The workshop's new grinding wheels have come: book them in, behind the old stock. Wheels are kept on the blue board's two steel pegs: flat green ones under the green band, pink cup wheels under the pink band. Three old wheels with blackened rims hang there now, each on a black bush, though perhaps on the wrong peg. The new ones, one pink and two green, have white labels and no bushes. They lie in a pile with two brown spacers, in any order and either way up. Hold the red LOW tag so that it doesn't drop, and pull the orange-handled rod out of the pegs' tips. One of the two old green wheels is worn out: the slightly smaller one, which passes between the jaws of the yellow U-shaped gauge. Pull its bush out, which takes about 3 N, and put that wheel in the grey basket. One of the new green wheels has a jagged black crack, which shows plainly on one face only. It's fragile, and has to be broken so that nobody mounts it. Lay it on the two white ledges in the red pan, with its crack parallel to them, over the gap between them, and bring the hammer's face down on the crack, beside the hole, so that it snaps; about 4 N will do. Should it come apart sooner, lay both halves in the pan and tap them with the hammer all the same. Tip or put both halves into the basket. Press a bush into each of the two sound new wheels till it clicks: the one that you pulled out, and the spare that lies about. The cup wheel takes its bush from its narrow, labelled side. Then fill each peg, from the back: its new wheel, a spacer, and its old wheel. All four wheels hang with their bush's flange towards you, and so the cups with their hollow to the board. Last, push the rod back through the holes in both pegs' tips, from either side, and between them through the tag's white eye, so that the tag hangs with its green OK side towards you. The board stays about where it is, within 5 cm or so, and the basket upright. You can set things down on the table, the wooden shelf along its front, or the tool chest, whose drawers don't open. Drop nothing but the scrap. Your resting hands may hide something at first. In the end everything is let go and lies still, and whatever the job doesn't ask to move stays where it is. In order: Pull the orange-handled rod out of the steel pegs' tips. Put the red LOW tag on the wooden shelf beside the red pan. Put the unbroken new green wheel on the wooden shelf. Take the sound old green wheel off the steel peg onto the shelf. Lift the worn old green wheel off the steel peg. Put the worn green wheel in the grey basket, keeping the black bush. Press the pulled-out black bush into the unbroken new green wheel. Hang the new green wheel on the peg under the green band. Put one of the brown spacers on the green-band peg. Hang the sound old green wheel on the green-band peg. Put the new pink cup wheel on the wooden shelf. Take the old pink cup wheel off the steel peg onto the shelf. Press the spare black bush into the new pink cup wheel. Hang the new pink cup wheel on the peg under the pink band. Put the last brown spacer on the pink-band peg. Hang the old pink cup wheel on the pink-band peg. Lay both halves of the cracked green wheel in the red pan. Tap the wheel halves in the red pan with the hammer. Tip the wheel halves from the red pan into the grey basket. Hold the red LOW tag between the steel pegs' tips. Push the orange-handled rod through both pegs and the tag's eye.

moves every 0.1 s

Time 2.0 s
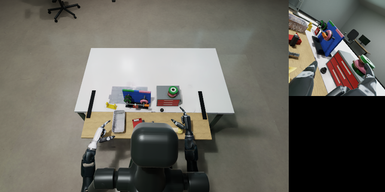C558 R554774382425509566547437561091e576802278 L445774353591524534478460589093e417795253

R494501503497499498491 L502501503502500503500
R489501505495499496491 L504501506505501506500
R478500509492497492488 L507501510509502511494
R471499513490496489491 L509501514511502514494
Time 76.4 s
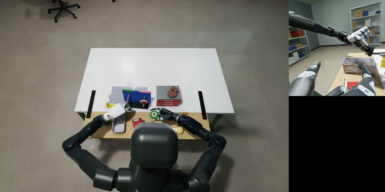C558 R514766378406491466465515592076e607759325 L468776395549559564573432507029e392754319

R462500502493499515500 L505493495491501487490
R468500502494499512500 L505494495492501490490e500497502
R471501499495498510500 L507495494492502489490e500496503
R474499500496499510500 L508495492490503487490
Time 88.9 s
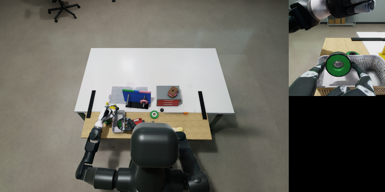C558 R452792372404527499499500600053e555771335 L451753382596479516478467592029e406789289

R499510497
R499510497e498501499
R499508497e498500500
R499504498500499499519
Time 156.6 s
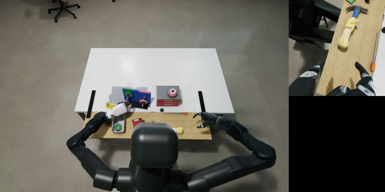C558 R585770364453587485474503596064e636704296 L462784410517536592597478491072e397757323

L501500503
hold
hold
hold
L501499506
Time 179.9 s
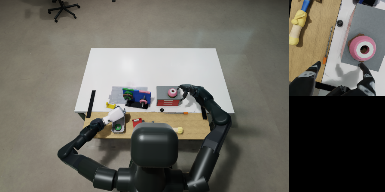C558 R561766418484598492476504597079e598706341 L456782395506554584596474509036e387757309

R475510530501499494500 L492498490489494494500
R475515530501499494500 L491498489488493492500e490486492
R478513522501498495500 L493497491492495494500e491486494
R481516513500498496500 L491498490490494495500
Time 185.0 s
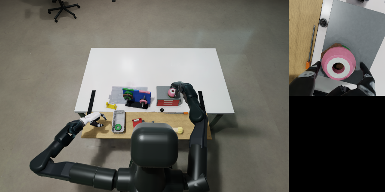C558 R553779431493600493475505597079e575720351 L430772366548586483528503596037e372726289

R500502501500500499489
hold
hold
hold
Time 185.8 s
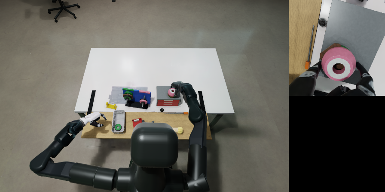C558 R553779432494600494475505597068e574721351 L430772366548586483528503596037e372726289

R500500500500500500460
R500500500500500500460
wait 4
R500495500
R500490500
R498481496500499500490
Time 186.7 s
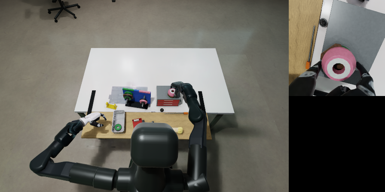C558 R552779431494600492474506596068e575720351 L430772366548586483528503596037e372726289

R495474492501497501490
R490475483502495501490
R488479476502494501490
R491485479501494501490
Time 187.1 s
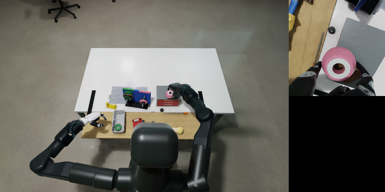C558 R546774422495599491466507594068e583711348 L430772366548586483528503596037e372726289

R490493479501494501490
R487499476502494500490
R484503470501493500490
R490501480501495501490
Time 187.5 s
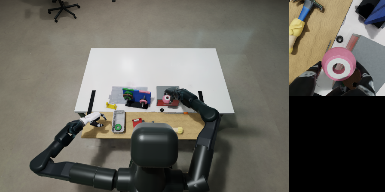C558 R541775414495599491460506591068e588708346 L430772366548586483528503596037e372726289

R491501481501495501490
R489503478501495500490
R483506470500492500490
R488503481501495501490
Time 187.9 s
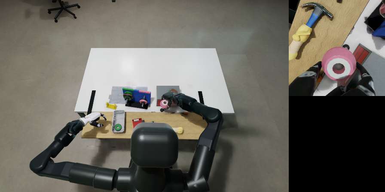C558 R535778403496599490451507587068e591707345 L430772366548586483528503596037e372726289

R490509484501494501490
R491517483501493500490e497499501
R490519481500493500490e495498501
R492525484500493500490
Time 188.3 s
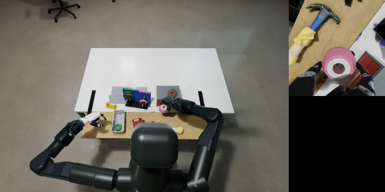C558 R533784397498600491445506583068e591708345 L430772366548586483528503596037e372726289

R490529490501492501490
R492535490500492501490
R495537489498493500490
R497531493499495501490
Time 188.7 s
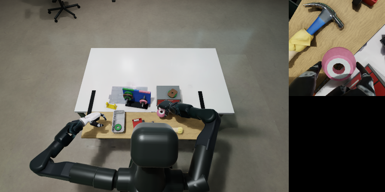C558 R530796394498600492436505577068e589714347 L430772366548586483528503596037e372726289

R496525495499496501490
R497520496499497501490
R497515497500497501490
R498510499e494504502
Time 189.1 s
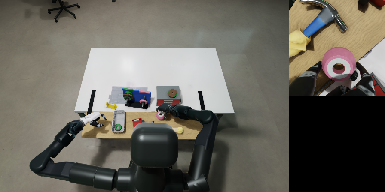C558 R530803392498600491433505574068e588719347 L430772366548586483528503596037e372726289

R498508499500499500490e494502502
R497506500500498500490
R496506499
R498507499501498501490
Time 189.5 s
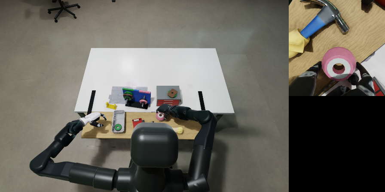C558 R529805392499600490432506573068e586720348 L430772366548586483528503596037e372726289

R498507499
R498505499
R498502500
R499499501
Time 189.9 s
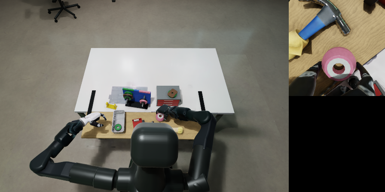C558 R529808391498600491431506572068e586722348 L430772366548586483528503596037e372726289

R499498502
R499498502
R499498502
R499499501
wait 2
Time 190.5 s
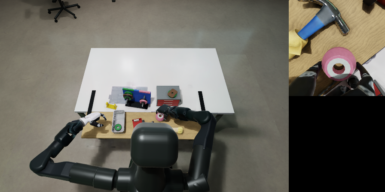C558 R529808392498600491431505572068e586722348 L430772366548586483528503596037e372726289

hold
R500503500
R500506500
R500509499
R499510499
R499510498
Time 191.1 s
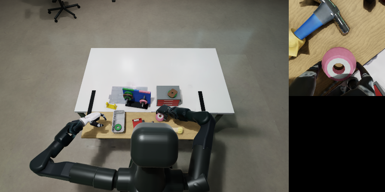C558 R529810392498600492431505572068e586724348 L430772366548586483528503596037e372726289

R499508498
R499508499
R500509499
R500507499
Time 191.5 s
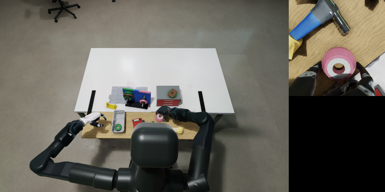C558 R529813392498600492431505572068e585726348 L430772366548586483528503596037e372726289

R500504498499500500522
R499502499500500500522
R499501499500500500517
R499501499499500500505
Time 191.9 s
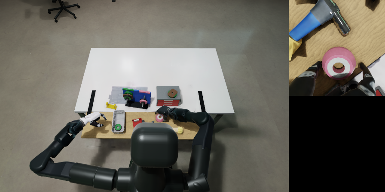C558 R529813392498600492430504572079e585727348 L430772366548586483528503596037e372726289

hold
hold
hold
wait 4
R500496500
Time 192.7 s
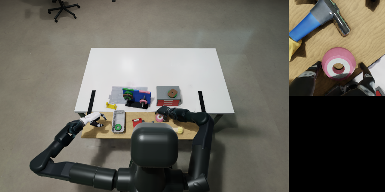C558 R529813392498600491431505572079e585726348 L430772366548586483528503596037e372726289

R500492500
R500483501501499499500
R500475502502498499500
R498471505506495498500
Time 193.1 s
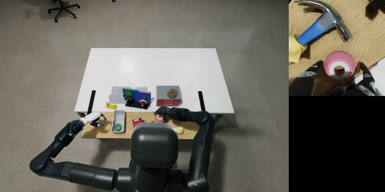C558 R527809390499600491428506569079e585723348 L430772366548586483528503596037e372726289

R498472506509492497500
R496474506511488496500
R494476506513487495500
R493477506514486495500
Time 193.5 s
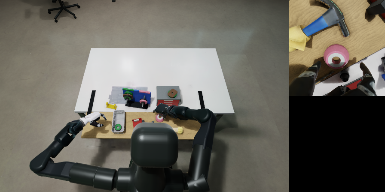C558 R526801391506600505418502557079e584715348 L430772366548586483528503596037e372726289

R492477504513486495500
R492478505513486495500
R492478505514486495500
R491478505515487496500
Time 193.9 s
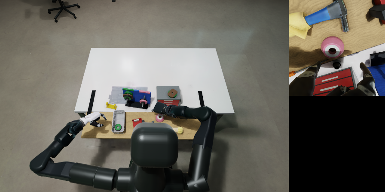C558 R525795392512597523409501541079e582709348 L430772366548586483528503596037e372726289

R490479504515488496500
R487481505516488496493
R485483505516488496493
R481485504516489497483e493498501
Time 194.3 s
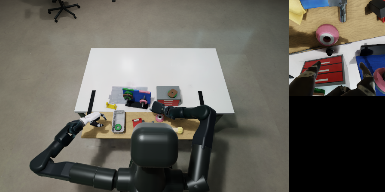C558 R521789395513588545404500526074e580705348 L430772366548586483528503596037e372726289

R479486504516490497484e494502502
R480489503516491498480
R480491502516491498486
R480492502516492498500
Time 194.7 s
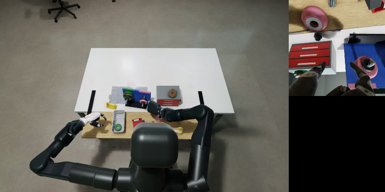C558 R513783399509573568401501513048e578707349 L430772366548586483528503596037e372726289

R479491503517493499500e517540502
R482495502515497502500
R486500501514499502500
R485503501515499501500e503549499
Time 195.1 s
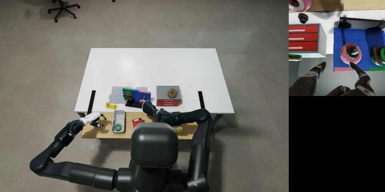C558 R506777402505552585400500506048e580721349 L430772366548586483528503596037e372726289

R482503501515500502500e497549498
R482515499513504500500
R485521498511506499500
R486518495506503500500e486539495
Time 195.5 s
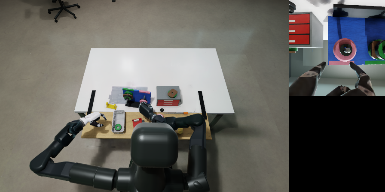C558 R500779404510533594401500511048e577736349 L430772366548586483528503596037e372726289

R488516496504503500500
R492514499505504499500
R493512499505504499500e490528493
R492509498504503500500e492529491
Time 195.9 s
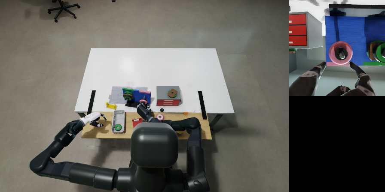C558 R497782405516525596401500516048e572746347 L430772366548586483528503596037e372726289

R494512497502503500500
R495513498502503499500
R494509499504503499500e492524491
R494506499503502499500e495525489
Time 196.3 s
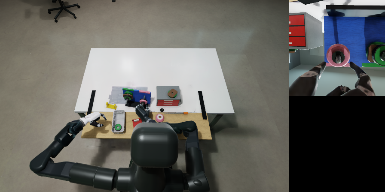C558 R496784405519519596402501519048e570752345 L430772366548586483528503596037e372726289

R498508497
R500506498
hold
hold
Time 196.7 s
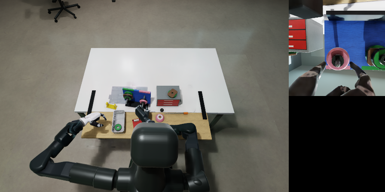C558 R495786404521521596402501521048e569757343 L430772366548586483528503596037e372726289

hold
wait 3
R500499502
R500499505
R500499508501500501495e502511494
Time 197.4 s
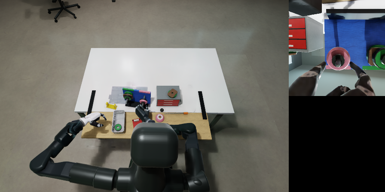C558 R496786405521520596402501521048e569757343 L430772366548586483528503596037e372726289

R500499510500499501495e502515492
R501503506
R502505505
R500502506
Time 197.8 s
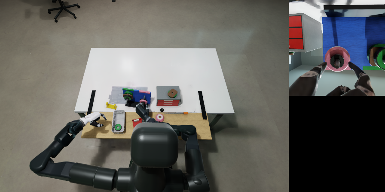C558 R496785409520520596402500521044e569760342 L430772366548586483528503596037e372726289

R500500507e499511494
R500500505e499513493
R501503503
R500505501499500500489
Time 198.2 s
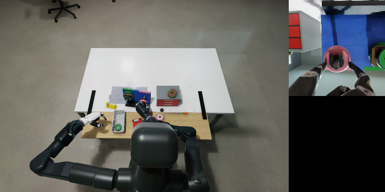C558 R496785411520519596402500520040e569763340 L430772366548586483528503596037e372726289

R501503502500500500489
R501501501500500500467
R500501500500500500472e500505497
R500500500500500500478e500504497
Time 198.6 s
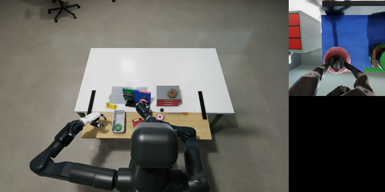C558 R496785412521519596402500521028e569764340 L430772366548586483528503596037e372726289

R500501499499500501478
R500500500500500500478
R500501500
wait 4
R499500497
R499499495
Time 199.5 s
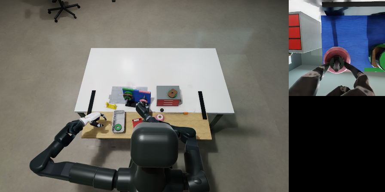C558 R496785411521519596402500521028e569765339 L430772366548586483528503596037e372726289

R498500486
R497499479
R496500472
R495500469e503514490
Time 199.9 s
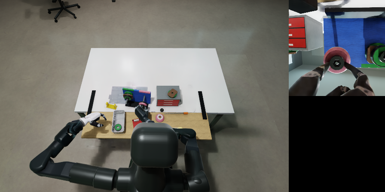C558 R495785403521519596402501521028e569767338 L430772366548586483528503596038e372726289

R498499468497500502490e504515489
R502499468494502505490
R507495469491504507490
R512494471487506509490
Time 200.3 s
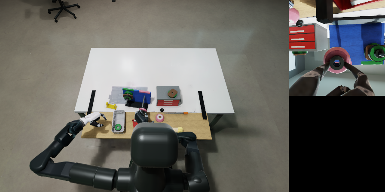C558 R495784392523527594403498524028e570771334 L430772366548586483528503596038e372726289

R517492476486507510490
R520493480486507511490
R527496487485508510490
R531500493485508510490
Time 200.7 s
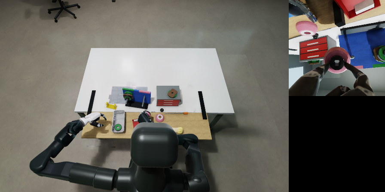C558 R502782382525552582407489535028e574774331 L430772366548586483528503596038e372726289

R535501499486509510490e521507489
R537503501486509510490e522507488
R538505501485509510490
R539505501485509509490
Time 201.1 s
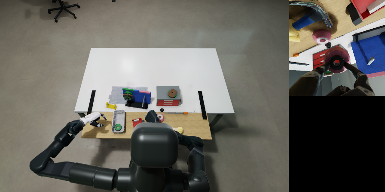C558 R514783381523571566414484548028e582775328 L430772366548586483528503596038e372726289

R539503503485510509490
R539503503485510509490
R539503503486509509490
R540503503486509509490
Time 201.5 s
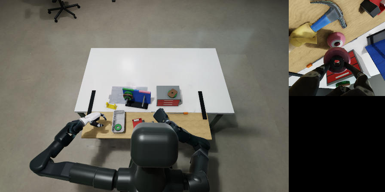C558 R527785380518587547422484560028e591774325 L430772366548586483528503596038e372726289

R541503503486510509490
R541503503486510509490
R537507505485510508490
R534510507485510508490
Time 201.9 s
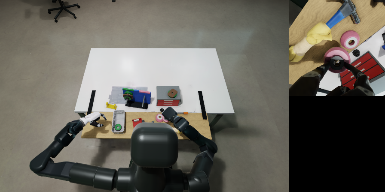C558 R539786380509596526431488571028e599772321 L430772366548586483528503596038e372726289

R527516512485510509490e516492495
R522521515485510509490e511494498
R519523517486509508490
R513521516488508508490
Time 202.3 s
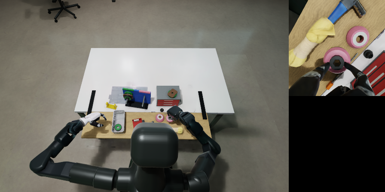C558 R547794385498600506441494581028e603770320 L430772366548586483528503596038e372726289

R508515513491506506490
R506513510492504505490
R504511508493503505490
R502509507494503504490
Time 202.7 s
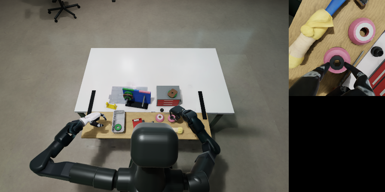C558 R550800388492600495446500584028e602771320 L430772366548586483528503596038e372726289

R501506507496503504490e501494505
R500503507497502504490e502493505
R502501505
R503501506498502501490
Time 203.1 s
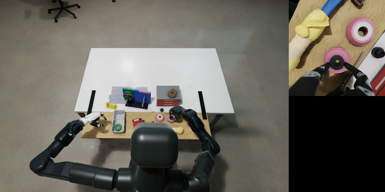C558 R550803389487599490449502586028e602770321 L430772366548586483528503596038e372726289

R502502506497502502490
R501503506497502503490
R500501505
R499498503
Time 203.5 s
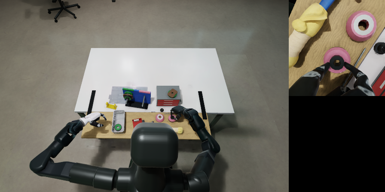C558 R552805391485598487451504587028e602769322 L430772366548586483528503596038e372726289

R498497502
R498496501
R498496501
R498497501
